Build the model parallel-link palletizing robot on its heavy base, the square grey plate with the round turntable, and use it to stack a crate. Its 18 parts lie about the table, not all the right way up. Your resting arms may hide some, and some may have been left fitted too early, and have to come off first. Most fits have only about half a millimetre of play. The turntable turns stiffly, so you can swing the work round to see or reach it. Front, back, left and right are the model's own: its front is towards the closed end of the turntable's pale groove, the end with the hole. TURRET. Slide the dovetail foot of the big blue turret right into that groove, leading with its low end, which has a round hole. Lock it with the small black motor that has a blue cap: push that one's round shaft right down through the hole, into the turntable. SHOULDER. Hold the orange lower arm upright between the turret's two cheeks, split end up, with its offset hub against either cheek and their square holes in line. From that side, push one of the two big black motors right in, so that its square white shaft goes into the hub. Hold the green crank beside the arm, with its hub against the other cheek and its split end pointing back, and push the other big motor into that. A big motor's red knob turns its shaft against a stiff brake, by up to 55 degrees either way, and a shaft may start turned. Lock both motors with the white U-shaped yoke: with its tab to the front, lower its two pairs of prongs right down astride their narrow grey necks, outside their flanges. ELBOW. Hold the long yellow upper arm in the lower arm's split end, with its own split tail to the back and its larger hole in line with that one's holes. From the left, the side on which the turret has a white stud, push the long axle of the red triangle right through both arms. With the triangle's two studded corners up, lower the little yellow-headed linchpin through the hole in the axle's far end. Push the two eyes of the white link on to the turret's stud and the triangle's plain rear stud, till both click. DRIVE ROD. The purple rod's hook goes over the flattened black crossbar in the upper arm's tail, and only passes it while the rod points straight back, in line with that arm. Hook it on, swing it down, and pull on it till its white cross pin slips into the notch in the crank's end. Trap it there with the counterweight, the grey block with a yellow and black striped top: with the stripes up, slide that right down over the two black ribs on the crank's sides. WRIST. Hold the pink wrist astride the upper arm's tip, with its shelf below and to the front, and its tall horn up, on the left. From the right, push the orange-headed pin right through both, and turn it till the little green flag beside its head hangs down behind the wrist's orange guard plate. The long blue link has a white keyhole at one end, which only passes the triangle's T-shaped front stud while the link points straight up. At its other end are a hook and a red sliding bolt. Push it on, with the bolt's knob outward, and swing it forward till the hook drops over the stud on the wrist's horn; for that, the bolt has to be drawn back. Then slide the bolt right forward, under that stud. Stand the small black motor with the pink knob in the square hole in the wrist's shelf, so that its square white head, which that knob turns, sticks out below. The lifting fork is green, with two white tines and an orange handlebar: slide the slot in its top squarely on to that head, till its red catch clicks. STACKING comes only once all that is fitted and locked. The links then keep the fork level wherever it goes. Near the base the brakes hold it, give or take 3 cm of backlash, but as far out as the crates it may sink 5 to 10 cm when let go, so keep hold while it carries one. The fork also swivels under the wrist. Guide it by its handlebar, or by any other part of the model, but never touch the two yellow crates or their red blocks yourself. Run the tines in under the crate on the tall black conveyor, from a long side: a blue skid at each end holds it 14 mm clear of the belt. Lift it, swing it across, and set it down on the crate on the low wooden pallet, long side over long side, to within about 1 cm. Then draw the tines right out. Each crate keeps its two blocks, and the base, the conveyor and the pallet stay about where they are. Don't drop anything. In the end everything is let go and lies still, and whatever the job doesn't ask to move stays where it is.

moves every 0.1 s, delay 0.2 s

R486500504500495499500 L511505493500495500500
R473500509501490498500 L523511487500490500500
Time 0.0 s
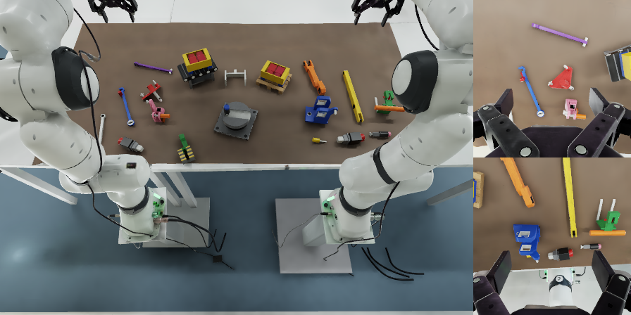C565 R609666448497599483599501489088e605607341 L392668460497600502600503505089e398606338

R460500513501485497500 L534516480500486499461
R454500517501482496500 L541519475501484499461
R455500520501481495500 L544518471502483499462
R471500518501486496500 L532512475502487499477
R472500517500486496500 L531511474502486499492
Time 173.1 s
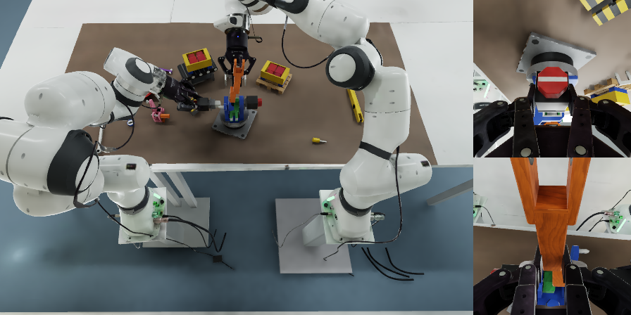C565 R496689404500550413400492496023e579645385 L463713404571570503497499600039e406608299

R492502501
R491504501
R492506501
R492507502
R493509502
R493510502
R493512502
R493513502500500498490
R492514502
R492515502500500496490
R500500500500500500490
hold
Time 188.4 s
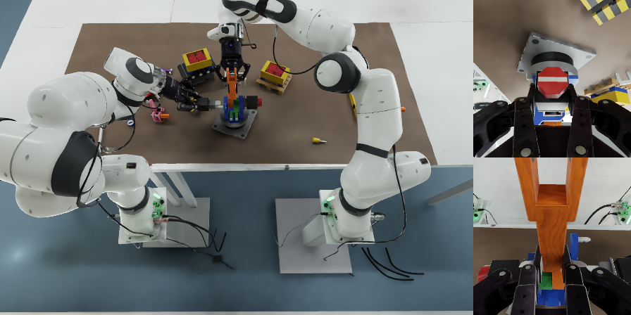C565 R492697404504548412400502497023e573653387 L463713404571571503497499600039e408608298

R501503501 L511501504
R501503501 L510501504
R501503501 L511501504
R501503501 L512501504
R501503501 L511502504
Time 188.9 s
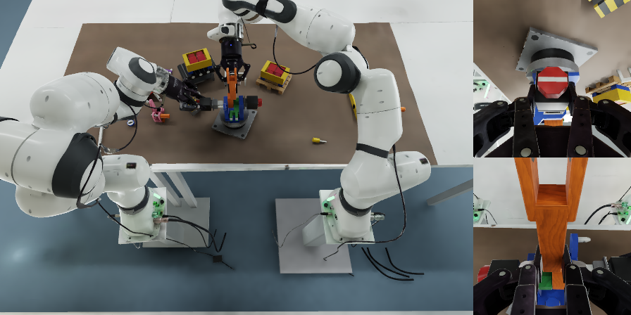C565 R492697404504548412400502497023e573653387 L465713404571571503498498600039e408608298

R501503501 L511502504
R501503501 L512502504
R501502501 L512502504
R501502501 L512503504498498501490
R500502501 L511503504498498501490
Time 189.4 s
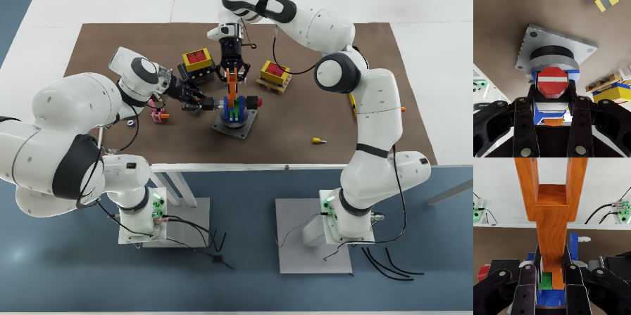C565 R492697404504548412400502497023e573653387 L467713404571571503498497600039e408609298

R500502501 L511503504498498502490
R500502501 L510504504498498502490
R500502501 L509504504498498502490
R500502501 L508504504498498501490
R500502501 L508503504497498501490
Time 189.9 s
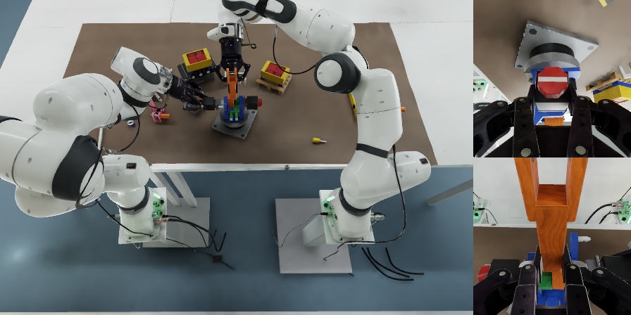C565 R492697404504548412400502497023e573653387 L469712404571571504498497600039e409609298

R500502501 L507504504497498501490
R500502501 L507503504498498501490
L505503503
L503503502
L501501501
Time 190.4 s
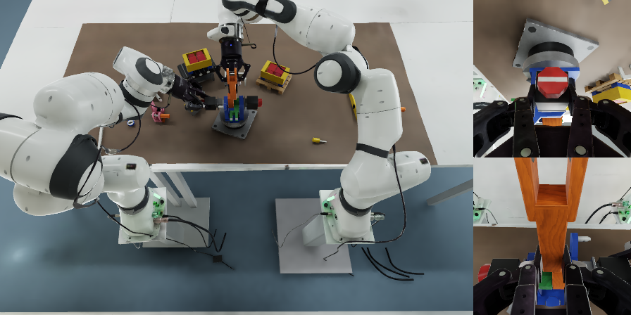C565 R492697404504548412400502496023e573653387 L470713404570571504496498600039e408608299

hold
hold
hold
hold
hold
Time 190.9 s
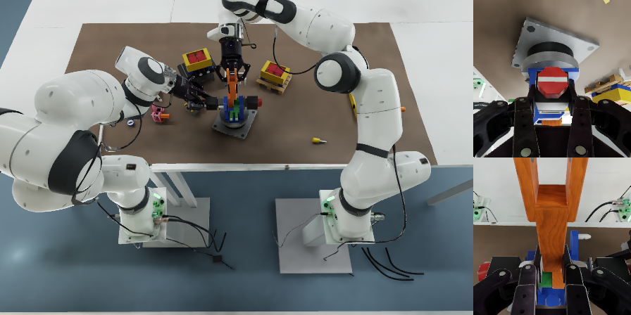C565 R492698405504549413400502497023e573653387 L471713405570571503496499600039e408608301

hold
hold
R500498499
R500498499
R500498499
R500498499
R500498499
R500498499
R500498499
R500498499
R500498499
R500498499 L500499499
R500498499 L502499499500501500490
R500498499 L504499499
R500498499 L507499499
R500498499 L510498500
L512498500
L513499500
L515499500
L518499500
R500500500 L500500500
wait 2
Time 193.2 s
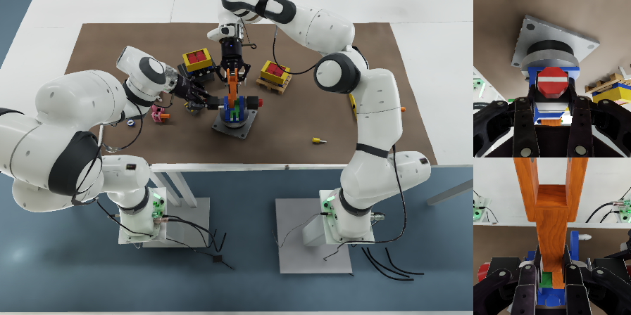C565 R493698404505549413400502496023e573653387 L472713405570571504496498600039e408608301

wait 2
L499501499499500498490
L500501499
L500502499501500498490
L501503500502501499490
L501503500503501499490
L501503501503502500490
L501503502503502500490
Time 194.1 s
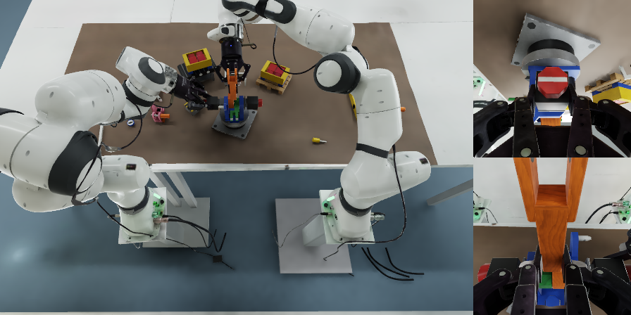C565 R492698404504548412400502496023e573653387 L472713405571571503496499600039e408608301

L501503502502502501490
L502503503501502502490
L502502503500502502490
L502501503499501502490
L502501503498501503490
L502500503497500503490
L503500503497500503490
L503500503497500503490
L503499502498500502490
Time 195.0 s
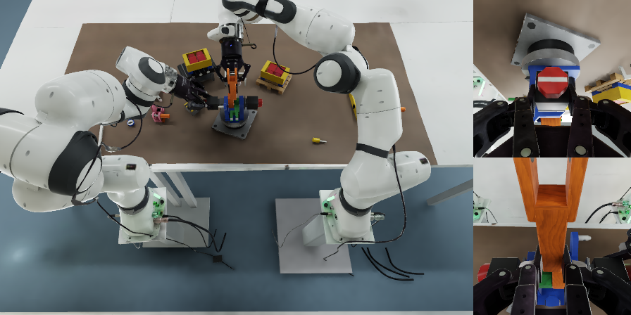C565 R492698404504548413400502496023e573653387 L472713405570571503496500600039e408608301

L504499501498499502490
L504499501499499500490
L504499500500499500490
L504499500501499499490
L504499499502499499490
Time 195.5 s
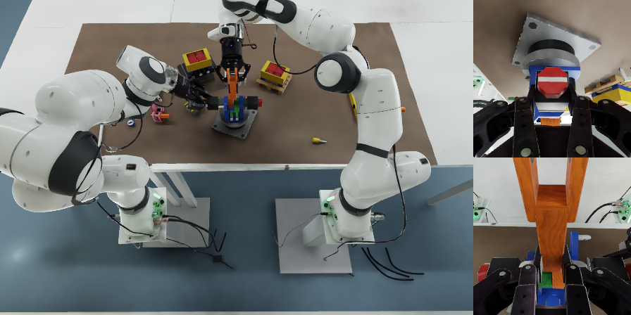C565 R493698404504548413400502497023e574653387 L472713405570571503495501600039e408608301

L504499499503499498490
L504500498504499498490
L504500498504499497490
L505501498505500497490
L504500498505500498490
L504500499505500499490
L504499499504500499490
L504499499504500499490
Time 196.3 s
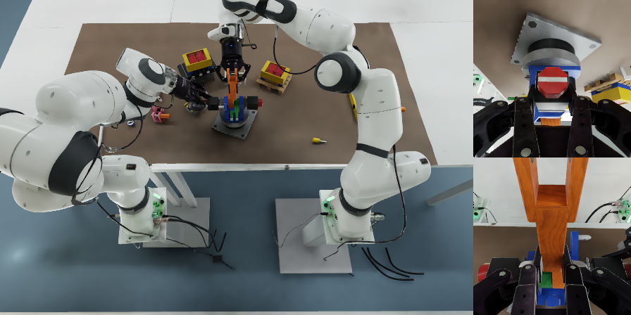C565 R493698404504548413400502497023e574653387 L472713405571570504494500600039e408608301

L504499499503500500490
L504499499503500500490
L504499498
L504500499
L504500499
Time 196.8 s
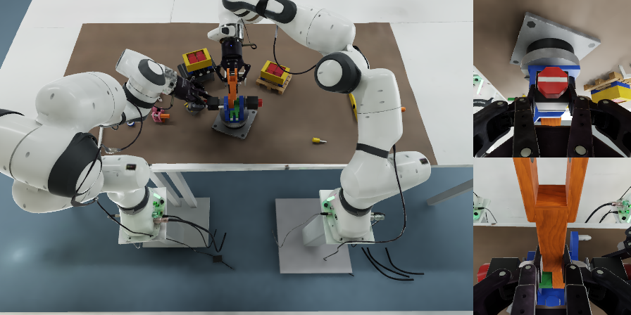C565 R492698404504548413400502497023e574652387 L472713405572570505494498600039e408608300

L504501499502501499490
L504502499502502499490
L504502499
L505502499500503499490
L505503500499503499490
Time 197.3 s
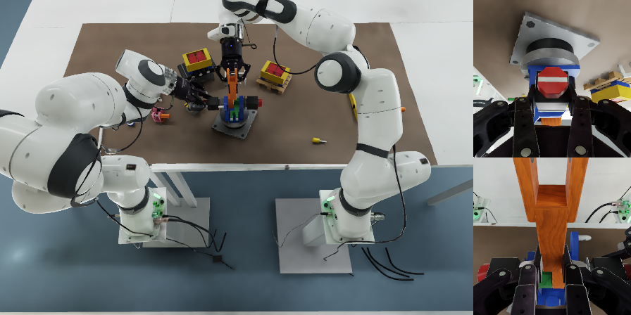C565 R492698404504548413400502497023e574652387 L472713405572569506495497600039e408608300

L505503500498503500490
L505503501497504500490
L505504501497504500490
L505503502496504501490
L506503503495504502490
L506503504495504502490
L506503504494504503490
L506502504494503502490
L506502503495502501490
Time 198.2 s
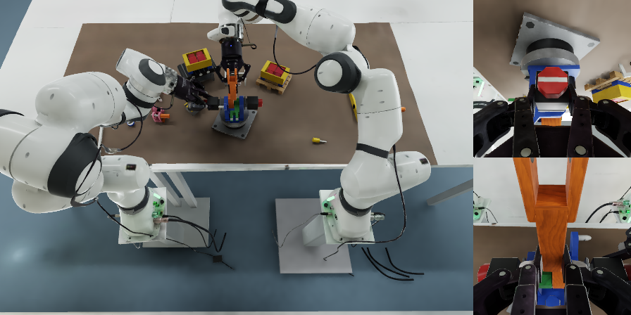C565 R492698404504549413400502496023e574652387 L472713405571570505496497600039e408608300

L506502503496501500490
L506502502497500500490
L507502502
L508502501498499499490
L511501501
L514501501
L517502501
L520502501
L522502502
L524502501
R500500500 L500500500500500500490
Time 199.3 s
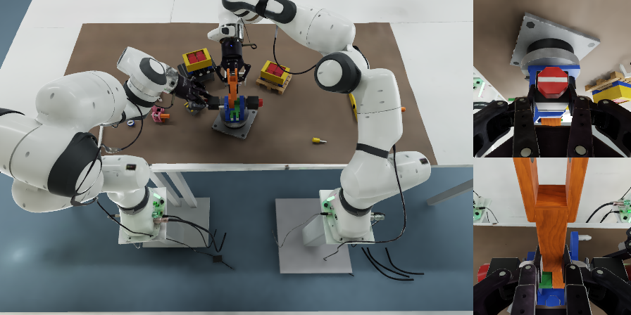C565 R493698404505549413400503496023e574652387 L473713405570571504496497600039e408608300

L500500500
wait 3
L499501500498501499490
hold
L500501499499501498490
L500502500
L501502500501502498490
L501502500501502498490
L502502501501502499490
L502502501
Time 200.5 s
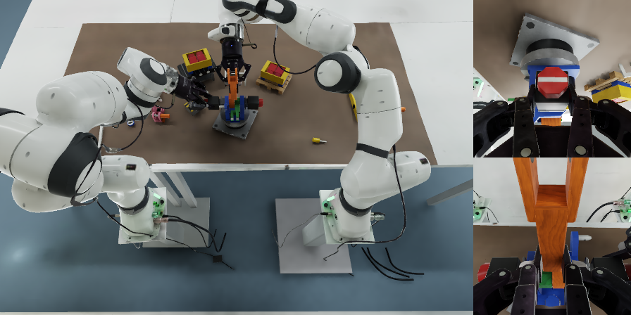C565 R493698405504549413400503496023e574652387 L473713405571571505496497600039e408608300

L503502502499502500490
L503502502
L503501502497502501490
L503500502497501501490
L503500503496501502490
L504499503495500502490
L504499503494500502490
L504499502495499501490
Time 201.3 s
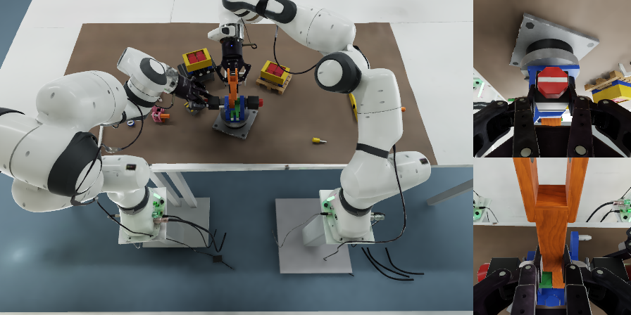C565 R493698404504549413400503496023e574652387 L473713405570571505497497600039e408608301

L504498502496499501490
L504498501496498500490
L505497500497498500490
L505498500498498499490
L505498499499498499490
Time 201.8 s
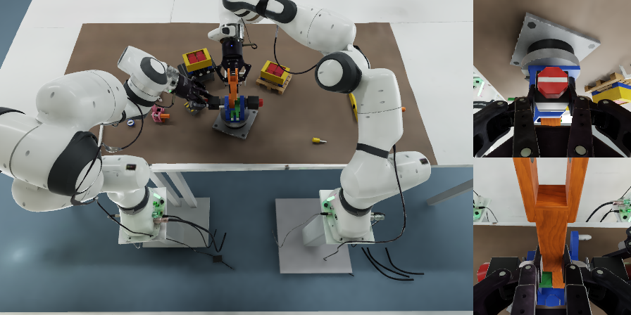C565 R493698405504549413400502497023e574652387 L473713405570571504496499600039e408608301

L505498499500498498490
L505499498501498498490
L505499498502499497490
L505499498503499497490
L505499498503500498490
L505499497
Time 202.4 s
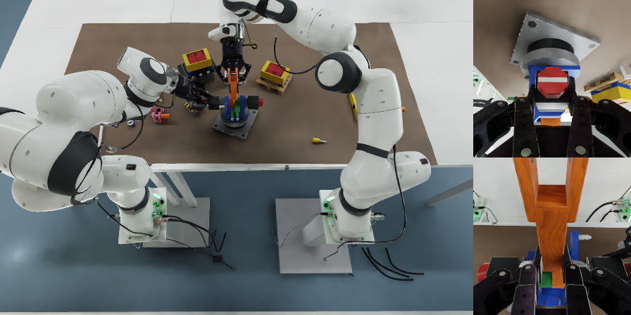C565 R493698405504549413400502497023e574652387 L473713405571570504495499600039e408608301

L505499497
L505499497
L505499497
L505499497
L505499497
L505499497
L506500497
L506501497502501498490
L506501498502502498490
L506502498502502498490
L506502498501502499490
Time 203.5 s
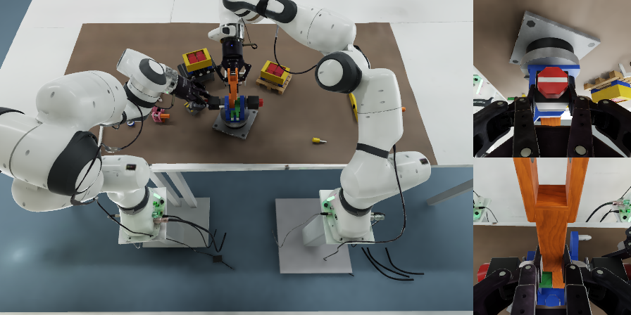C565 R493698405504549413400502497023e574652387 L473713405572569505495498600039e408608301

L507502499499503499490
L507503499498503500490
L507503500497503500490
L507503501497504500490
L507503501496504501490
L507503502496504502490
L508502503495503503490
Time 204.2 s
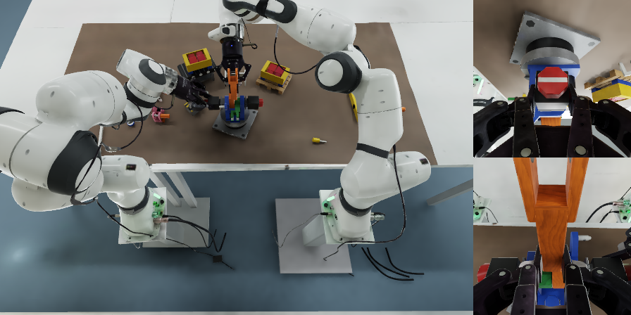C565 R493698404504549413400502497023e574652387 L473713405572569505496498600039e408608301

L508502502495502503490
L508502502495502503490
L508502502496501502490
L507502501498500501490
L506501501
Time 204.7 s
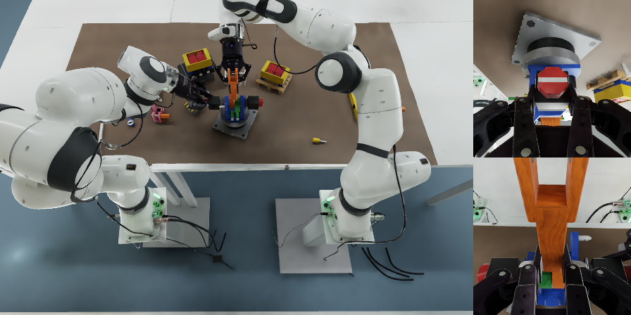C565 R493698404504548413400502496023e574652387 L474713405571570502498499600039e408607303

L506501500500498501490
L508501500
L510501500
L513501500
L515501500
L517501501
L520501501
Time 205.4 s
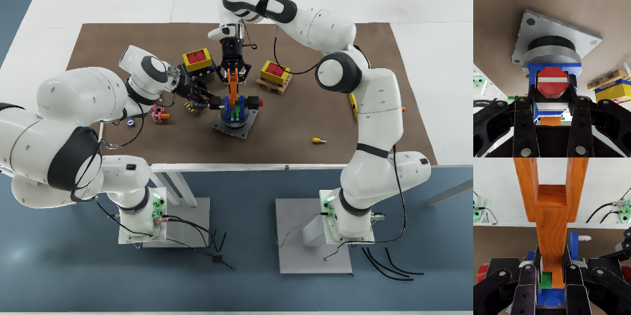C565 R493698404504548413400502496023e574652387 L475713405571570502498499600039e408607303

L519501501
L519501501
L519501501
L519501501
L519501501
L519501501
L519501501
L519501501
L516501500
L513501500
L510501500
L507501499
L504501499
L501500499
L500501499500498499490
L500501498
L500501498501499498490
L501501498
L501502499503500498490
L501502499504500499490
L501502500503500500490
L502501500502500500490
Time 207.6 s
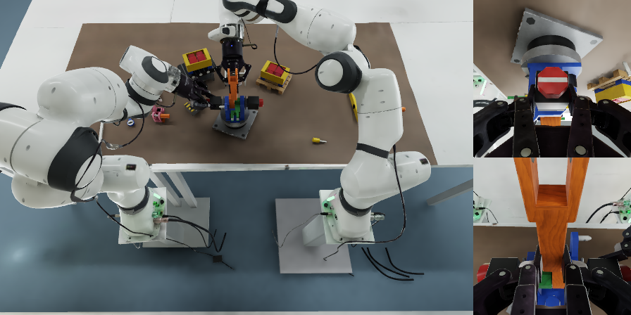C565 R493698404504548413400502496023e574652387 L475713405571570502498499600039e408607303

L502501501501500501490
L502501501500500502490
L502500501
L502500502498500502490
L503499502497499503490
L503499502497499503490
L503498501497498502490
L503498501497497502490
L504498500497497501490
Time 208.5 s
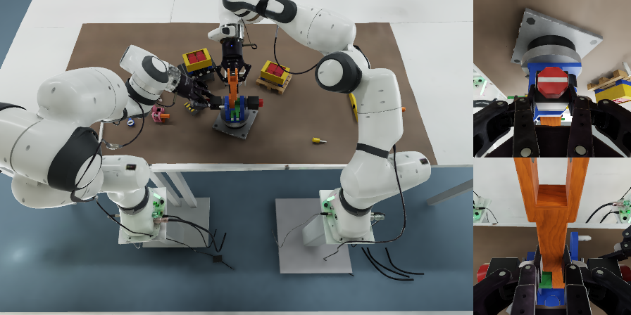C565 R493698404504548413400502496023e574652387 L475713405571571502498499600039e408607303

L504497499498496501490
L504497499499496500490
L504497498500496500490
L504497498500496500490
L504497498500496500490
L504497498500496500490
L504497498500496500490
L504497498500497500490
L504497498500497500490
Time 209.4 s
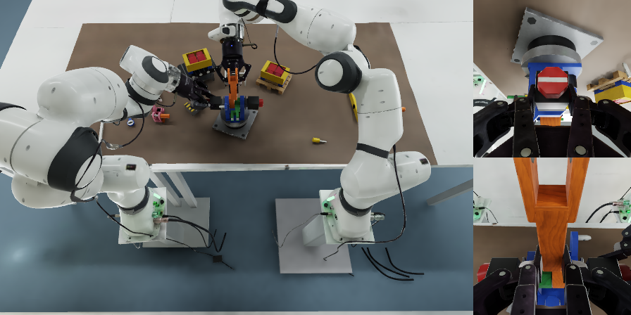C565 R493698404504548413400502497023e574652387 L475713405571570502497500600039e408607303

L504497498500497500490
L504497498500497500490
L504497498501497499490
L505498497502497499490
L505498497503497498490
L505498496504498498490
L505499497505499498490
L505499497505501498490
L504500498505502499490
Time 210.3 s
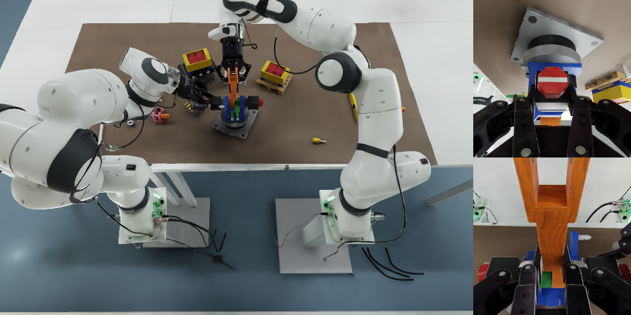C565 R493698405504549413400502497023e574652387 L475713405572569504494500600039e408607302

L502501498504503499490
L502501498503503499490
L502502499501504500490
L502502499500504500490
L503502500499504500490
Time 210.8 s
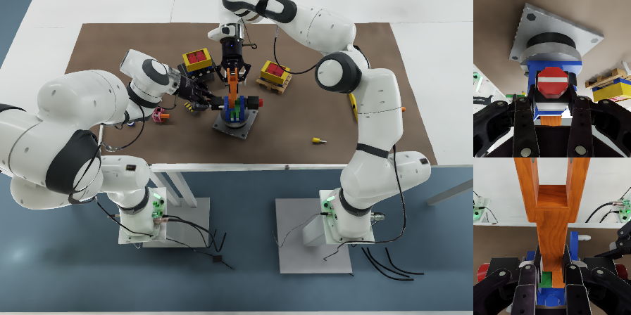C565 R493698404504549413400502497023e574652387 L476713405573569505495499600039e408607302

L503502500499505500490
L503503501498505501490
L503502502497505502490
L503502502497505502490
L503502503496504503490
L504501503496504503490
L504501502497503502490
L504501501499502501490
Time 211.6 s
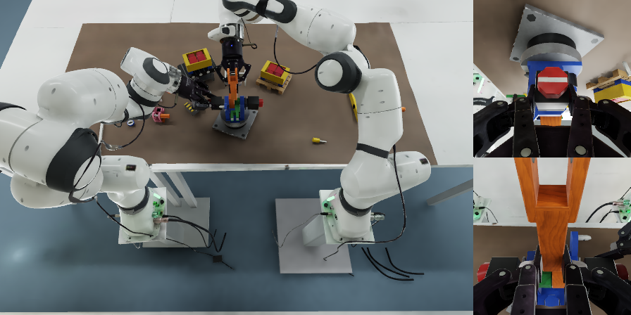C565 R493698404504549413400502497023e574652387 L476713405572570503496500600039e408607303

L504500501
L505500500500501500490
L507500500
L509500500501500499490
L512500500
L515500500
L514500500
L514500500
L514500500
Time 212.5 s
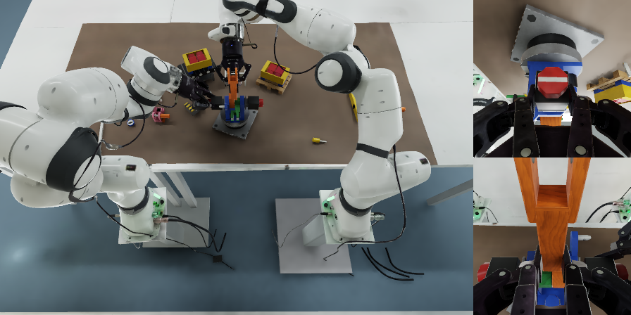C565 R493698405504549413400502497023e574652387 L476713405571570503496500600039e408607303

L514500500
L514500500
L514500500
L514499500
L514499500
L511500500
L508500500
L508500500
L505500500
L502500500500500500490
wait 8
R500500500500500500528 L500500500
R500500500500500500528 L498500500
R500500505500500500528
R501499510500500500519
R503499518500500499505
R505500525
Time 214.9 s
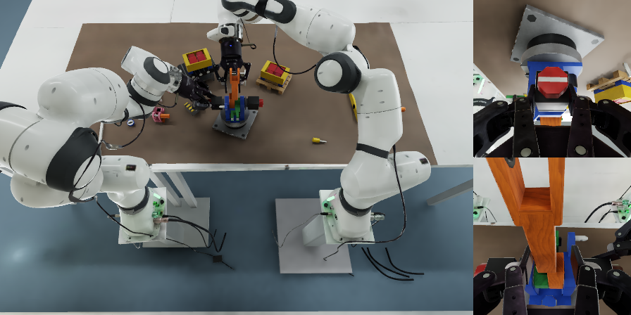C565 R492698404504549413400502497048e573653387 L476713405571570503496500600039e408607303

R517497523500501497500
R527496520502503496500
R533499518507509492500
R538500517512513488500
R541502515515517485500
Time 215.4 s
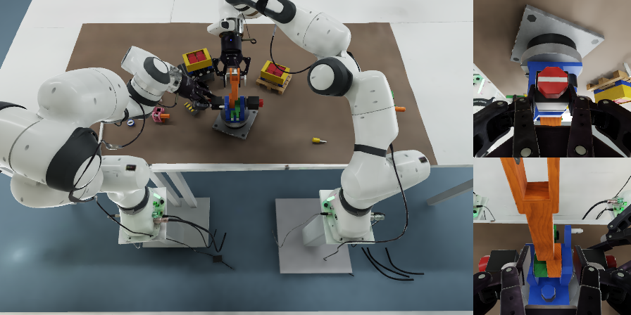C565 R492696410501549413400501500051e571657388 L476713405571570503496500600039e408607303

R545505511517518483500
R547508508517519482500
R547512506516520482500
R547515505515521483500
R546516505514523485500
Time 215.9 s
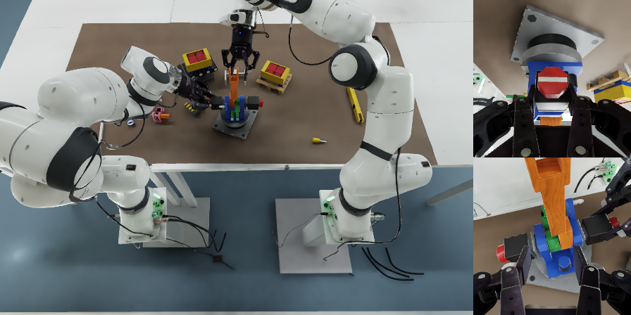C565 R498696418489563423403512523051e583641384 L476713405571570503496500600039e408607303

R545516503513524486460
R545515501512525488460
R545514498511526489460
R546515495511527490467
R546515490510528491484
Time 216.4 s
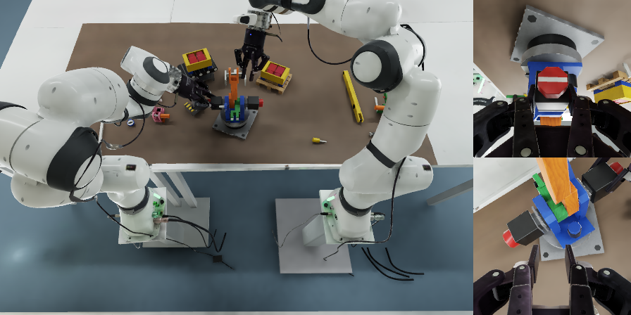C565 R506701423481578440416519551024e591625371 L476713405571570502496500600039e408607303

R546515487510529492490
R546514482510529492500
R545514480510529493500
R544513477510530494500
R543512475510530495500
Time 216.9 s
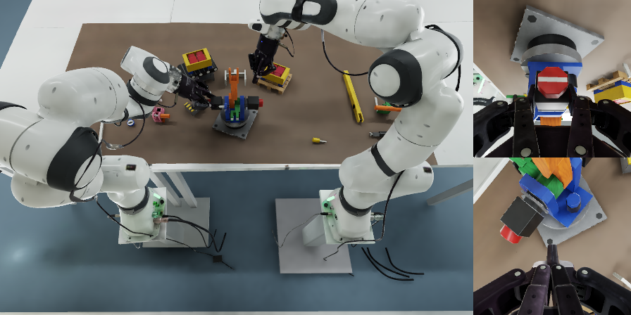C565 R513706422470586458439517577000e594613353 L476713405571570502496501600039e408607303

R542512474510530496500
R541511473509531497500
R540511474509531498500
R538511474509530499500
R534510473508525500500
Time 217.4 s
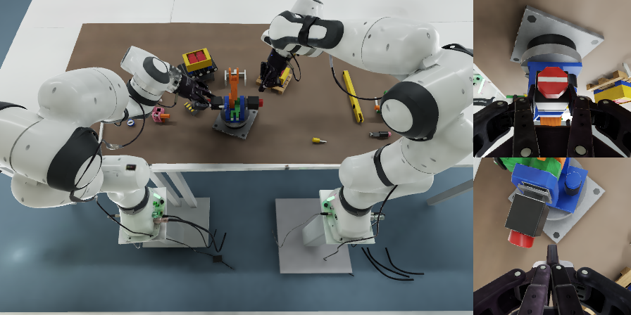C565 R519711416461590479470510595000e594606329 L476713405571570503496500600039e408607303

R530509474506520500500
R526506479504515500500
R518504486503510499500
R511502491502506500500
R505501494501504500500
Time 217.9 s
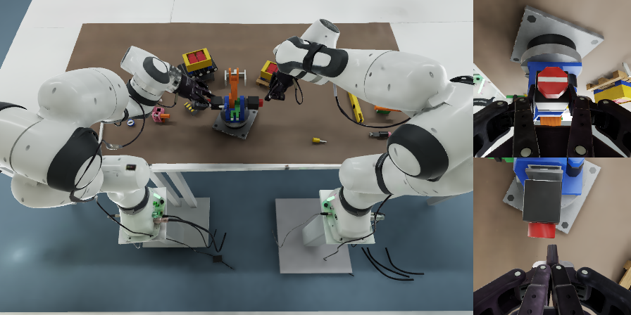C565 R525714408458590495494503600000e593606310 L476713405571570503496500600039e408607303

R503501495501503500500
R502501496501503500500
R501501496501503500500
R502501496500503500500
R505501497
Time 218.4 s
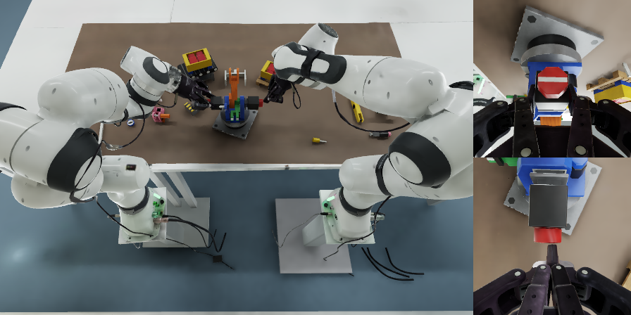C565 R523714406458591497496501600000e593606308 L476713405571570503496500600039e408607303

R505501496
R505501496
R505501496
R505501496
R505501497
R505500497
